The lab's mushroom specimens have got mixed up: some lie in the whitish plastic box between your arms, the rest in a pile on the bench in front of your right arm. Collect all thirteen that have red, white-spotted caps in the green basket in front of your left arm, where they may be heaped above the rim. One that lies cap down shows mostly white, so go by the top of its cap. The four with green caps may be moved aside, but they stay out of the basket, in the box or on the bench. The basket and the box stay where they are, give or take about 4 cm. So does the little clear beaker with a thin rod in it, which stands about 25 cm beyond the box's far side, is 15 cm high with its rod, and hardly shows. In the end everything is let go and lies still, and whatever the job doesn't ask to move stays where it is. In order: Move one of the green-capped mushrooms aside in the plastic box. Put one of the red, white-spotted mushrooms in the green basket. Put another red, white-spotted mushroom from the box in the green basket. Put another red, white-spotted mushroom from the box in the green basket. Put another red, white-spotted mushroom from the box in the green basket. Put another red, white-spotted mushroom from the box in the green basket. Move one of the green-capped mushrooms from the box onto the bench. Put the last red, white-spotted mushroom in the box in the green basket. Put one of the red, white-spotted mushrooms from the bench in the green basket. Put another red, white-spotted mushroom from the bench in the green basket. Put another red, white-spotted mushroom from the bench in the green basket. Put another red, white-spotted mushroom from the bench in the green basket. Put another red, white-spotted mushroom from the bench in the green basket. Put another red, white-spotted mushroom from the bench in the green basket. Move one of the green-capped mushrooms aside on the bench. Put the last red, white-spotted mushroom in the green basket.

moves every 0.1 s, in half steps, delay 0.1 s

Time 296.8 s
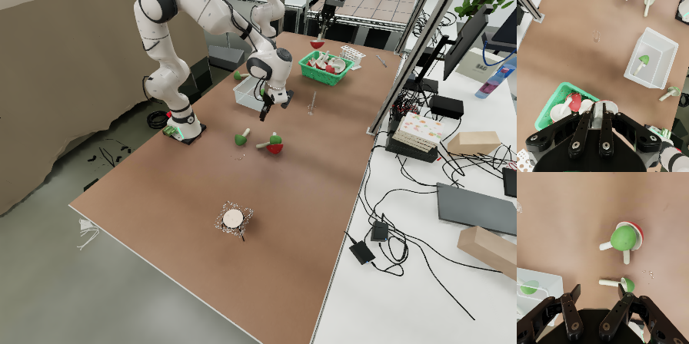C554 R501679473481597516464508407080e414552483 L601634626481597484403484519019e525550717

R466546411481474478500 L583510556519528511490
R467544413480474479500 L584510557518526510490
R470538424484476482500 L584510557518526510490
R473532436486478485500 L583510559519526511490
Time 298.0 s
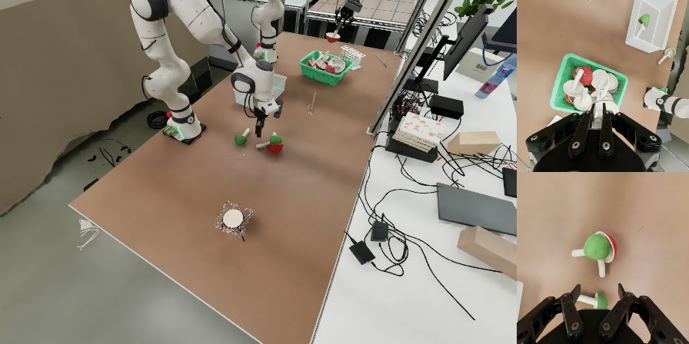C554 R496688456494600502479501402080e410550483 L629638646471596508411470534019e545558696

R498500496 L523500523505514506490
L519500522505514506490
L517500521505514506490
L516500523505514506490
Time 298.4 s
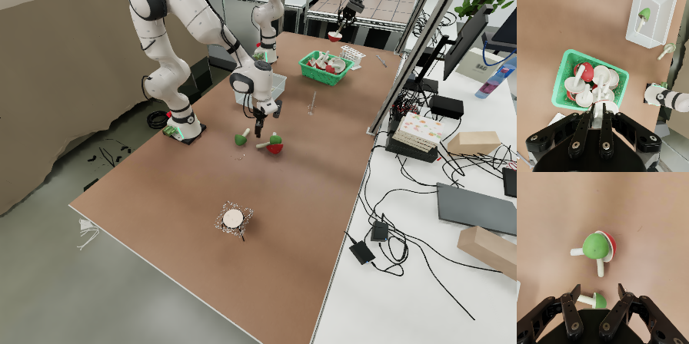C554 R496688456495600501480500402080e409550483 L633638648471595510412469536019e548560694

L516500523505514506490
L513500521505512506490
L508498517503510507490
L504498515503510507490
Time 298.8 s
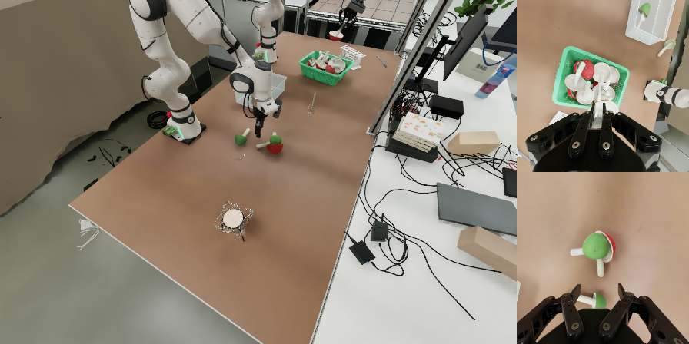C554 R496688455495600501480500402080e409550483 L635638649471595513412468536019e549561693

L501498513501510506490
L499498512501510506490
L499498512501510506490
L500498510502508504490
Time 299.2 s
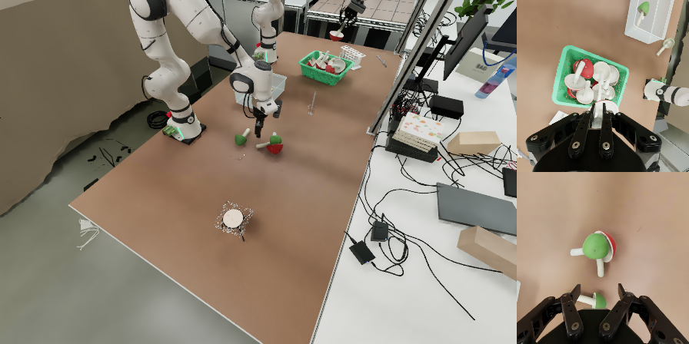C554 R496688455495600501480500402080e409550483 L635638650470594513414467538019e550562692

L501500506
hold
hold
hold
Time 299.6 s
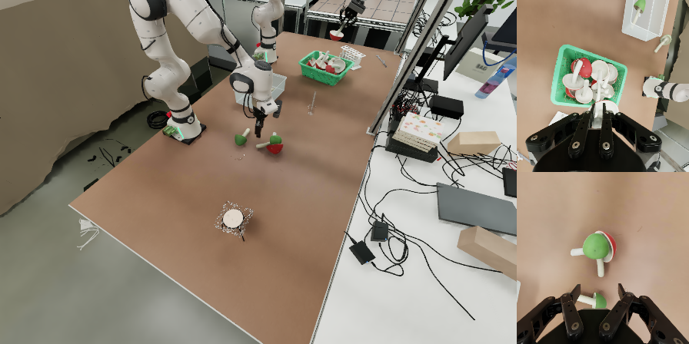C554 R496688456495600501480500402080e409550483 L635638651469594515415465540019e551563692

hold
hold
R503516499500500500476 L493506503496504495490
R503530499499500497476 L489514502492508490490
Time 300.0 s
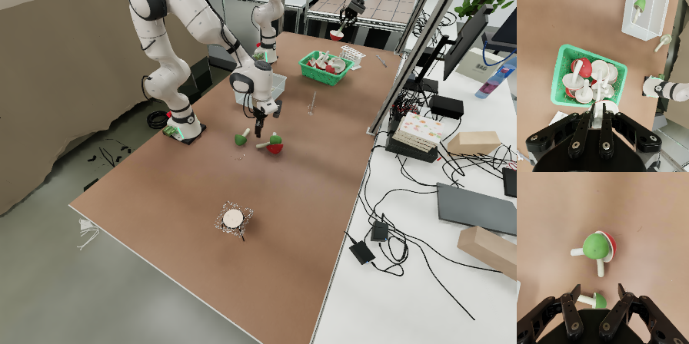C554 R496688456495600501480500402077e410550483 L635638651469594515415465540019e550562692

R504556501498502492479 L479528505486516481490
R503580502497502491489 L468540505480522472490
R498594503499502494500 L454544507475526469490
R495600504 L443546509472528466490
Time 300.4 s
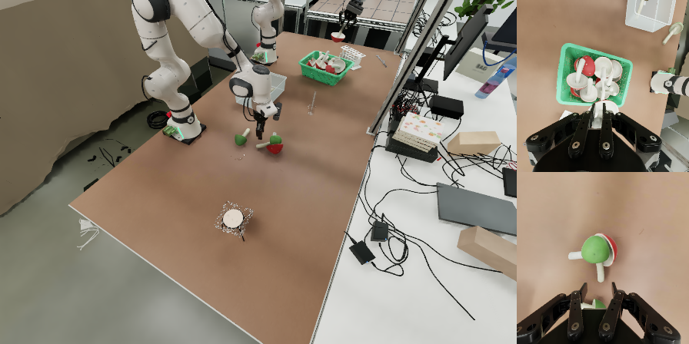C554 R497696456500600500480500402056e414552481 L637642651481597514416476549019e545559697

R496590502 L438546509469530467490
R497582501 L437546508469530467490
R498572499 L435558507475522476490
R499566497 L436570505483514486490
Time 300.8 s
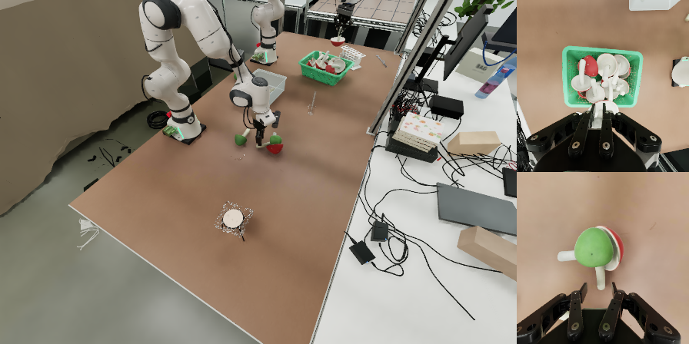C554 R497708457500600501481501402056e422556477 L633648653496600505422494562019e536553707

R499562494 L447578500488506492490
R501558491 L462582496492504494490
R501544491497504501460 L474572492492502494490
R504530491497504501460 L481562489493502496490
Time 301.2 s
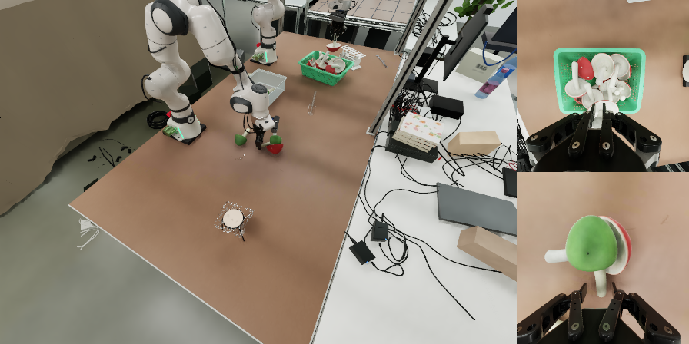C554 R496716457500600501480501402052e427559474 L628659655498600503423497564019e532551711

R503518492497504501460 L486554488493500496490
R503510492497504501460 L489550488493500496490
R502506494497504501467 L490538486493500496524
R502506494497502501476 L490526486492500497524
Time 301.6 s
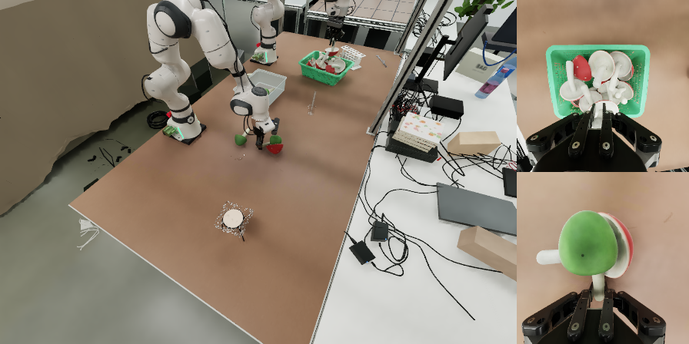C554 R497717456501600501480501402021e429560474 L628666655499600503424497565019e533552710

R501484496499502502479 L490516486492498497524
R501464498499502502479 L488510485492498497515
R500436500499502502479 L488488485492498497506
R494410501 L488468485492498497500
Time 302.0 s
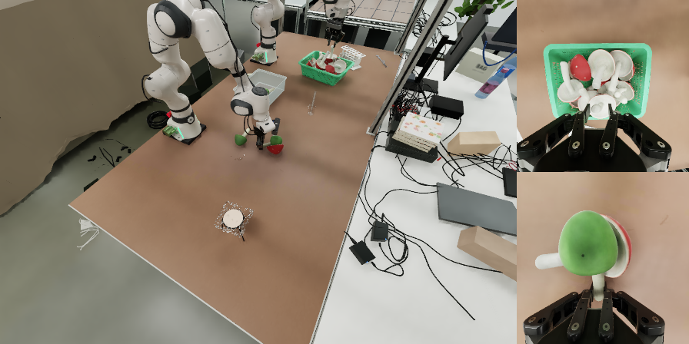C554 R498715455501600500479500402021e427559475 L628666655499600503424497565043e533552710

R489384505 L487440487492498497500
R487366508 L488416489494498498500
R485374514 L485410494494488505538
R482386516 L484412499497478512538
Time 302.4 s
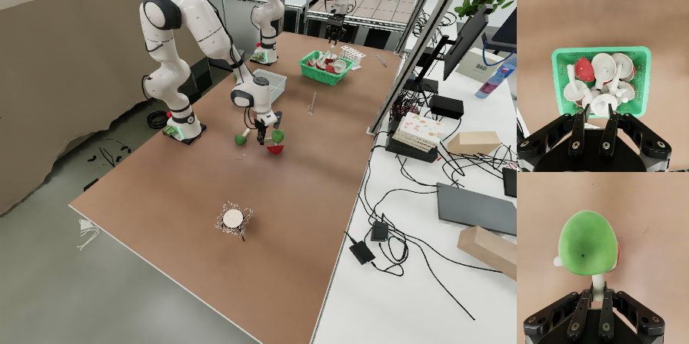C554 R499700454501600498478498403021e418554478 L628658654500600500424500565046e532551712

R480424518505498503490 L486430500497470515535
R479456517506496502490 L488448497496468517525
R479482517506496502490 L489464495497470515516
R479494517508496503490 L491474496497472515507
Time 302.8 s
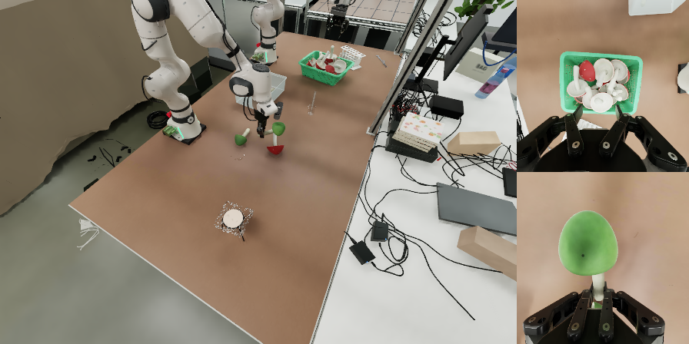C554 R499691454501600497477498403021e411551482 L627649654495600499418496557080e530551714

R479496517507496504490 L493484496498478511500
R480494515507496504490 L495486494498480511500
R485492512503496502490 L495484494498480511500
R488492507 L495480494499478512500
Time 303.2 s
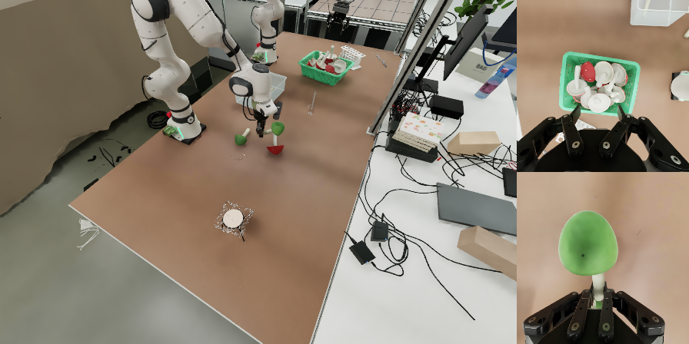C554 R498692456500600500478500402021e411551482 L627647654491600497414494551080e531551714

R492494502 L495484494499480509500
R496496499 L497490493500484507500
L495496494501488506500
L495498494501490506500
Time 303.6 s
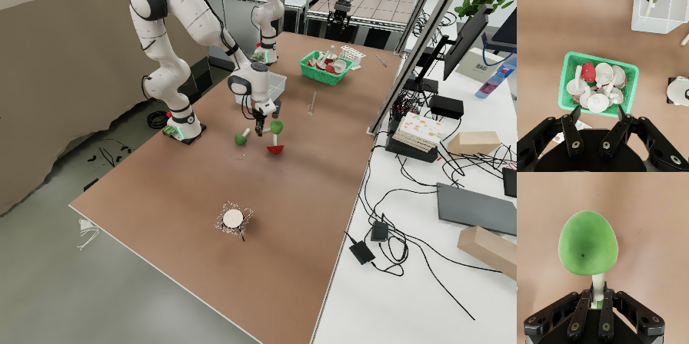C554 R496691456500600500479500402021e409550483 L627645654489599497412492548080e531551714

L495498494499490504500
L495496494499492504500
L496496495499494504500
L497498498
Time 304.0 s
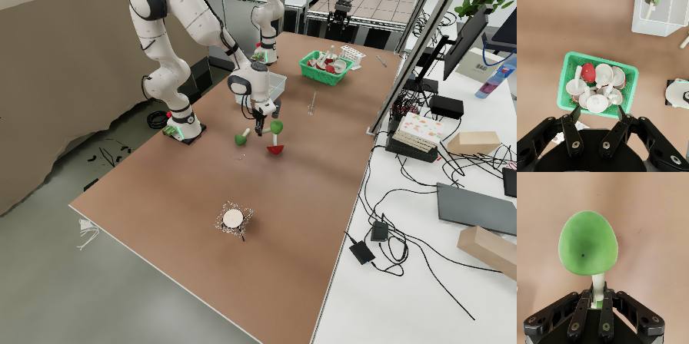C554 R496690456500600500479500402021e409550483 L626645654488599496411491545080e532551713

hold
hold
hold
hold
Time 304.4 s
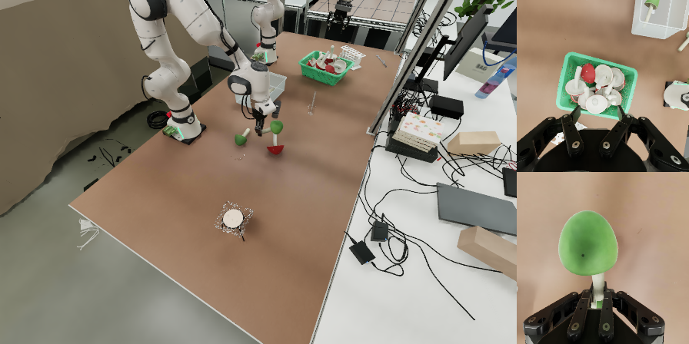C554 R496690456500600500479500402021e409550483 L626645653487599496411490544080e532551713

hold
R506490487
R511480476
R521478451
R529480433
R535488417
R539498410
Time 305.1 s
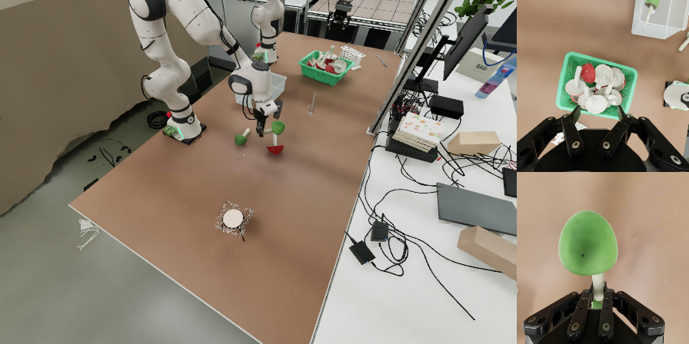C554 R499687449501600499478500402021e410550481 L626645653487599496411490544080e532551713

R541506407
R544510407
R545512405
R545512405
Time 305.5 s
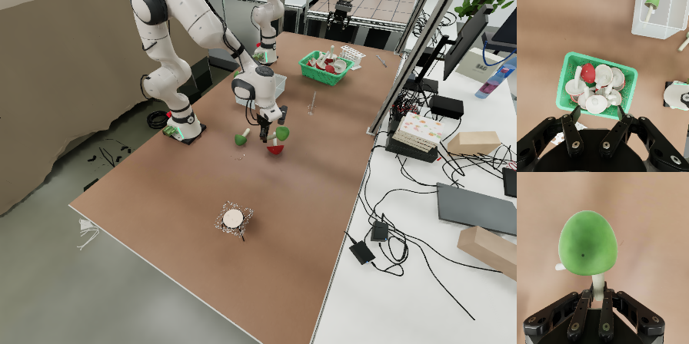C554 R504687437501600500477500403021e414553477 L626645653487599496411490544080e532551713

R544520407
R543530408
R538550419
R533568430
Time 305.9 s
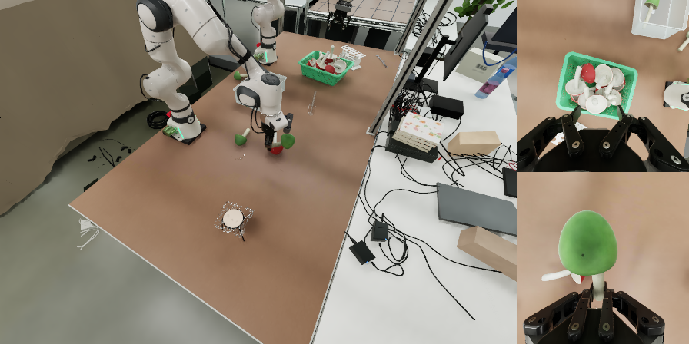C554 R509689425501600501477501403021e421557471 L626645653487599496411490544080e532551713

R525586449
R520594463
R516596472496496499490
R514594476496496499490
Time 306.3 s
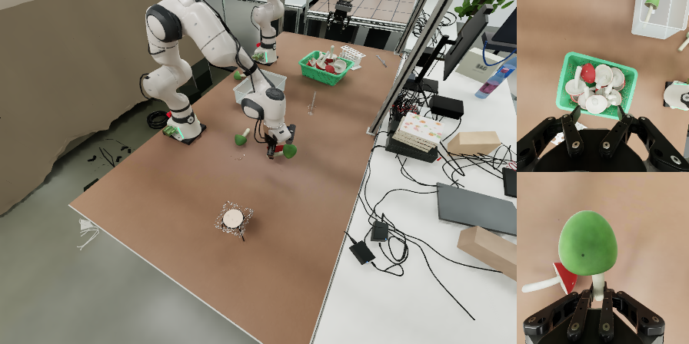C554 R511701422500600502477502403021e428562465 L626645653487599496411490544080e532551713

R511580476494496498490
R511568476493496500490
R511558476493496500490
R510552478493496500490
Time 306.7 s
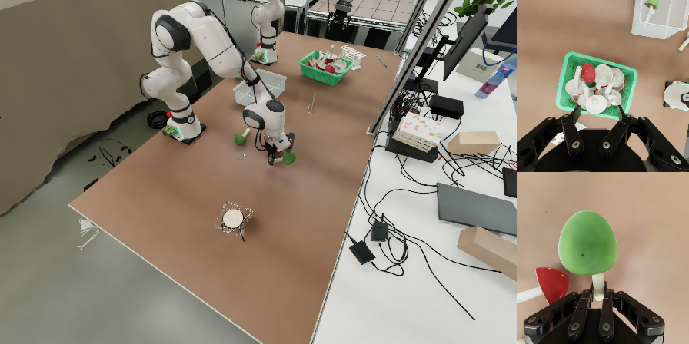C554 R511712422499600503478502403021e433567462 L626645653487599496411490544080e532551713

R512536479494496498521
R509524480494498498521
R509514480494498498521
R509508480494498498513
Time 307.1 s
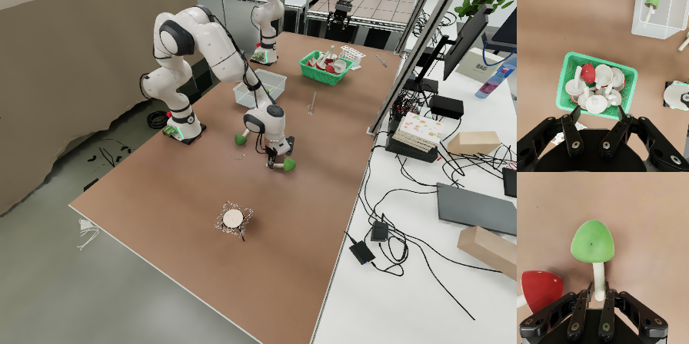C554 R511716421499600503478502403038e435569460 L626645653487599496411490544080e532551713

R508484481494498498500
R506460480493498500500
R504428483493498500500
R498398489
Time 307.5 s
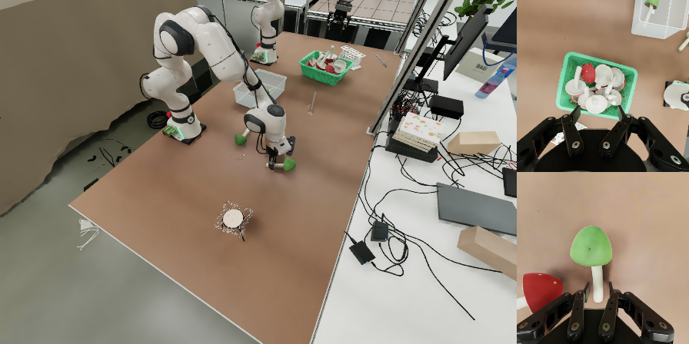C554 R513713420501600501478501402042e434568461 L626645653487599496411490544080e532551713

R492370504498500503538
R489354519498502503538
R490380532501518506535
R491412542503534507526
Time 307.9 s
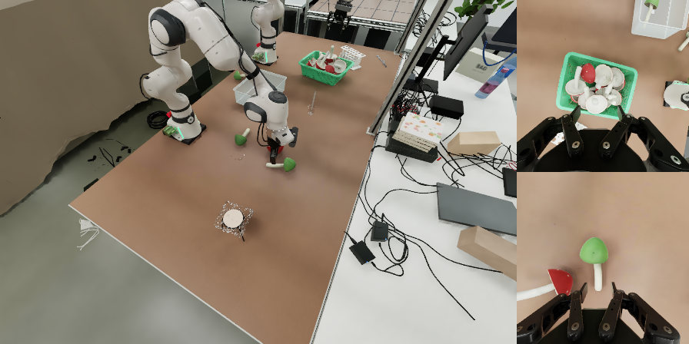C554 R514695419501600500477500403063e428562465 L626645653487599496411490544080e532551713

R492448555506548509517
R494470559508554510508
R498480564508556510500
R499480565508558510500
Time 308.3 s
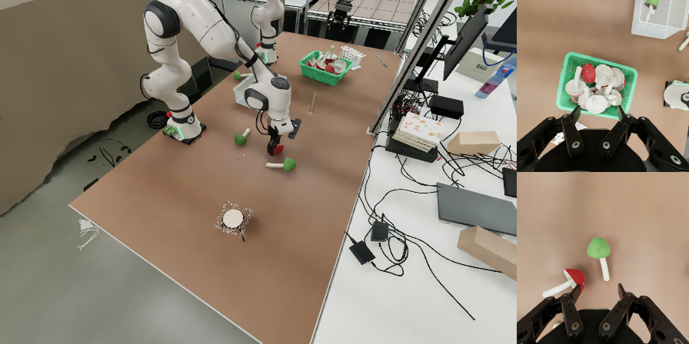C554 R514688426498600503456502410081e425559469 L626645653487599496411490544080e532551713

R502480569506560509500
R502480572505560511500
R502482569505560511500
R499486565508560510500
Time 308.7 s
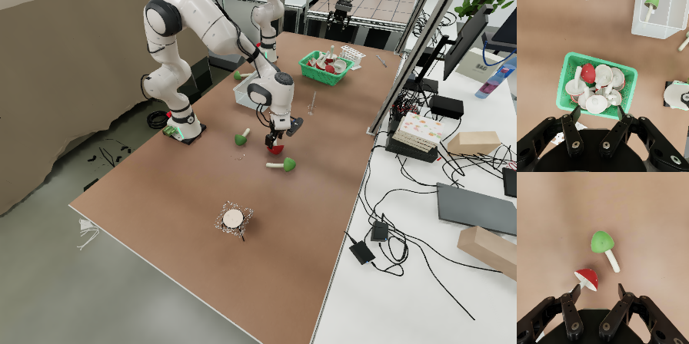C554 R515687436495600507433502426081e425558472 L626645653487599496411490544080e532551713

R499490558508560510500
R497492554508560510500
R498494552505560511500
R498494552505558511500
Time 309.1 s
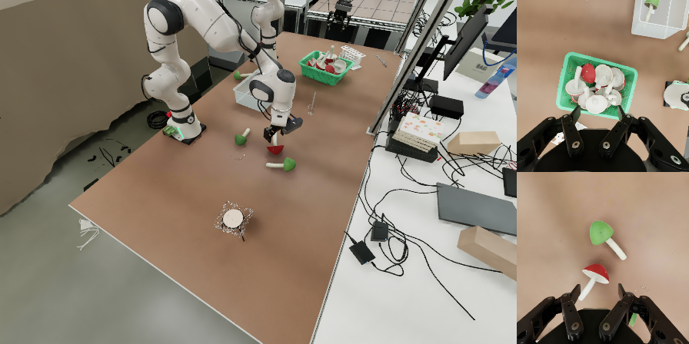C554 R516686444494599512415502448081e425558473 L626645653487599496411490544080e532551713

R498494542504544508500
R496494538504538508500
R492496533504534508500
R490496532504532508500
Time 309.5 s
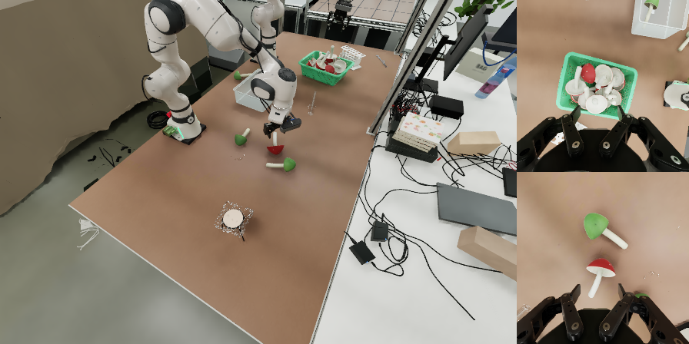C554 R517686449494599515406500465081e426558474 L626645653487599496411490544080e532551713

R491498530503530507500
R490498525503524507500
R489498527503522507500
R489500527503524507500
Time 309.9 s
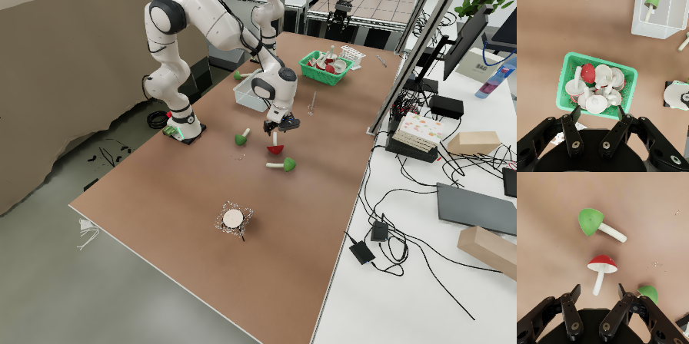C554 R518686452495598517403499475081e426558475 L626645653487599496411490544080e532551713

R488500528503524507500
R489500524501520506500
R488500518502514504500
R488498514501510503500
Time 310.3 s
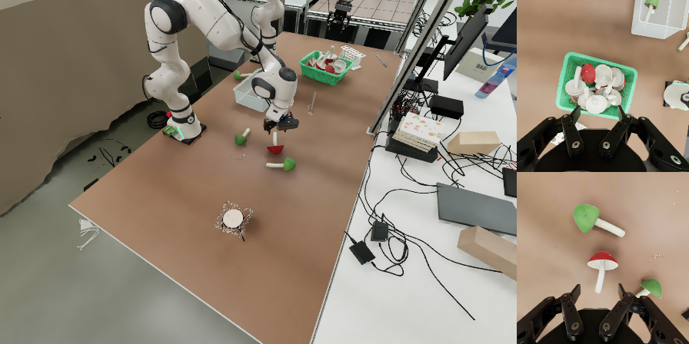C554 R518687454494598518402498482081e426558475 L626645653487599496411490544080e532551713

R489498509501508503500
R487498508501508503500
R487498508501508503500
R489496509501506503500
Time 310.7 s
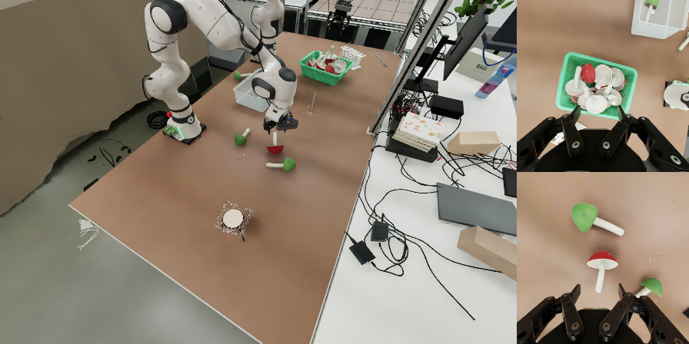C554 R518687454494598519401497484081e426558476 L626645653487599496411490544080e532551713

R491494506
R494494505
R496496502
hold
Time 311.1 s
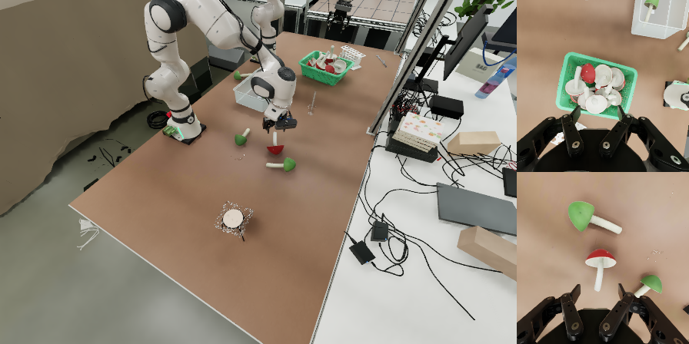C554 R517686455494598519401497485081e425557476 L626645653487599496411490544080e532551713

hold
hold
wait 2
R502512497503502499476
R503524495504506498476
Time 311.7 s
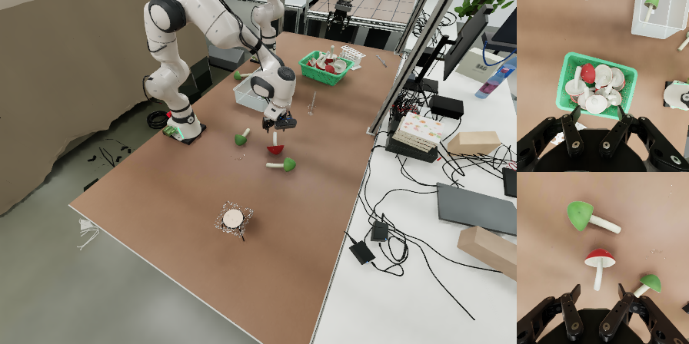C554 R516686455494598519401497486077e425557476 L626645653487599496411490544080e532551713

R506548492507510497479
R508568488508512496489
R511580491505508496500
R511586495
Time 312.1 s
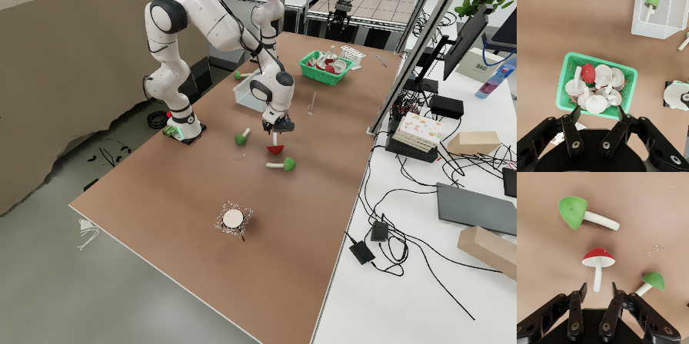C554 R515692456495597523400497492056e427559475 L626645653487599496411490544080e532551713

R513578499
R514570505499498494500
R514564507499496494500
R515560510500496493500
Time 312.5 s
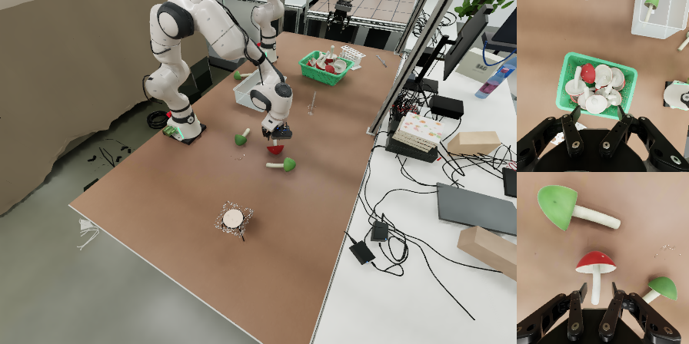C554 R515702456495597524400496494056e432562474 L626645653487599496411490544080e532551713

R515556510500494493500
R513554509500494493500
R513542506499494494460
R515530503499494494460
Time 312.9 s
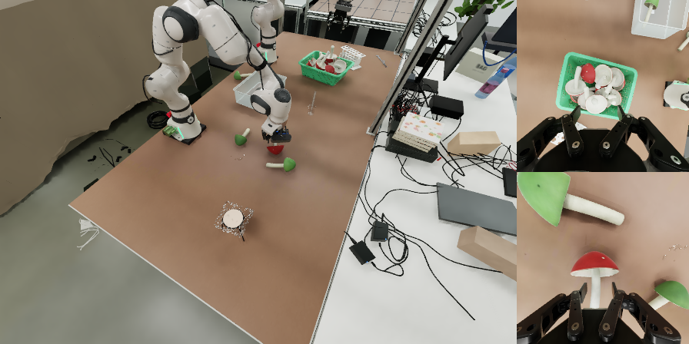C554 R515708458495597524400496494053e435564473 L626645653487599496411490544080e532551713

R516520501499496494460
R517512500500496493460
R517510500500496493466
R514512500499494494476
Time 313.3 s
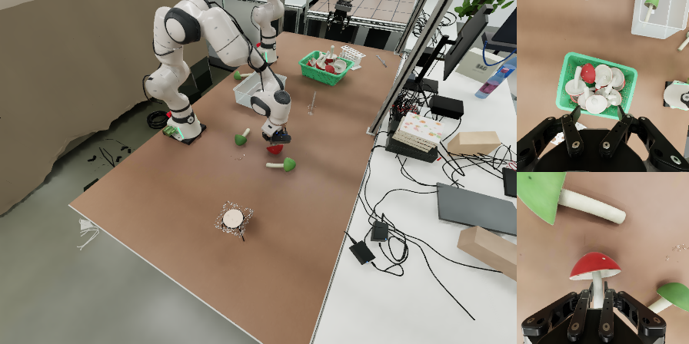C554 R515709458495597523400497494018e436565473 L626645653487599496411490544080e532551713

R512488501501496496482
R508462498499496497482
R507430497501498498482
R504402498
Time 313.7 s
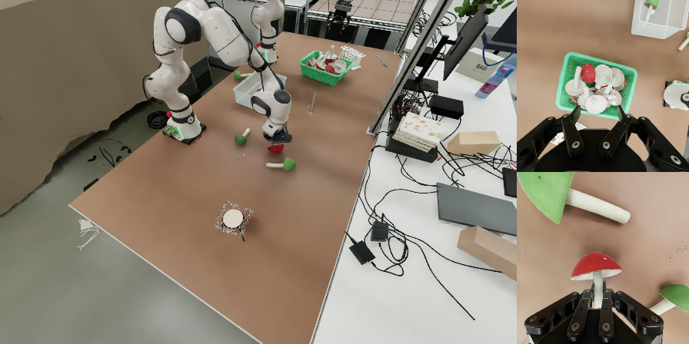C554 R517707458497597523400499493018e434564473 L626645653487599496411490544080e532551713

R496368507
R491346513
R485336522
R482334526
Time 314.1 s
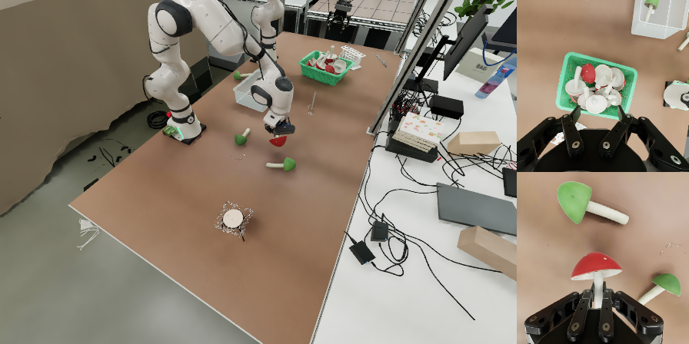C554 R519689460499597525400501491018e426558476 L626645653487599496411490544080e532551713

R480356525497502505490
R480380523496502507490
R481424514496504507490
R483458503494504508490
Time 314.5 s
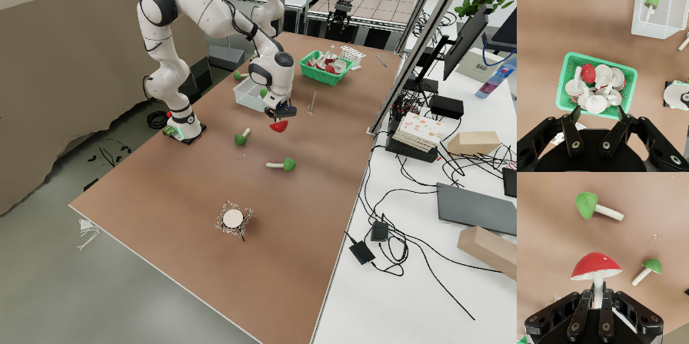C554 R519670464500597526400503490018e417553480 L626645653487599496411490544080e532551713

R483482496494504508490
R483494493494504508490
R485494494496504509490
R485494494496502509490
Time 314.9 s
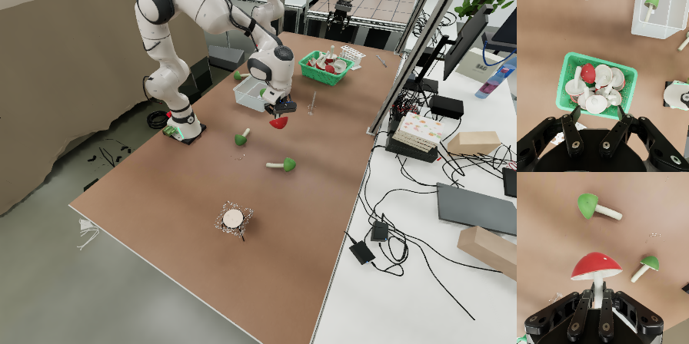C554 R518669465499597525400502491018e415552481 L626645653487599496411490544080e532551713

R489494495496502507490
R496492495
R499492497
R500494500
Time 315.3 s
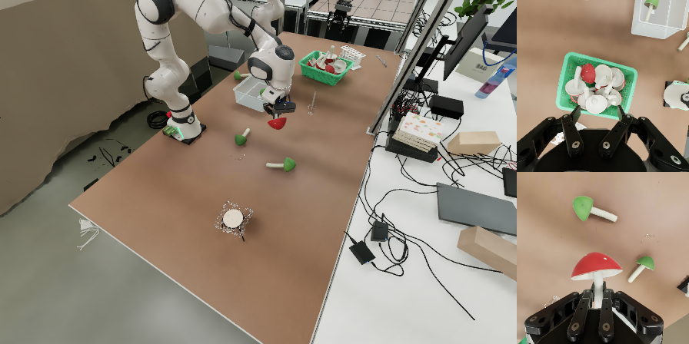C554 R516669464497597523400498492018e415552481 L626645653487599496411490544080e532551713

R502496501
hold
hold
hold
